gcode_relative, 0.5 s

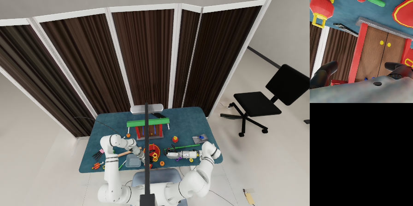R 355 -134 154, 92 22 -33, -30 92 -23, 80, tips -1 83 130, -8 151 138, -14 82 80, -29 82 69, -48 84 66. L 311 -7 151, 53 -83 -16, -30 -1 -95, 65, tips -2 85 124, 12 141 140, 14 82 76, 29 81 63, 47 85 58. Camera -106 -20 1255, 69 -2 -73, -7 -100 -4

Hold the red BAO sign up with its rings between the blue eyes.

T1 G91 G1 X1.3 Y25.7 Z-11.3 A-13.5 B-9.3 C13.3 S85.8
T2 G91 G1 X0.0 Y0.0 Z0.0 A0.0 B0.0 C0.0 S20.3
